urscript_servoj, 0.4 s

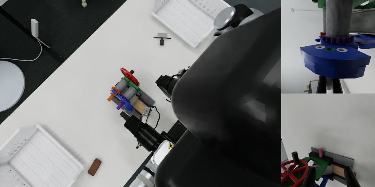R joints -52 -50 92 -133 3 89 107, 220 -125 141, 50 1 -87, -87 -2 -50, 53. L joints -23 32 -83 -100 -76 87 70, 260 104 176, 98 0 -17, -17 0 -98, 11. Camera 170 86 932, 13 -14 -98, -75 -66 0
servoj([-0.9157, -0.8729, 1.6091, -2.3176, 0.0500, 1.5483, 1.8709]) # right
rq_move(108) # right
servoj([-0.3997, 0.5560, -1.4421, -1.7446, -1.3261, 1.5198, 1.2241]) # left
rq_move(224) # left

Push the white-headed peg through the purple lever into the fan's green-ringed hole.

rq_move(109) # right
servoj([-0.4022, 0.5344, -1.4418, -1.7338, -1.3251, 1.5228, 1.2343]) # left
rq_move(255) # left
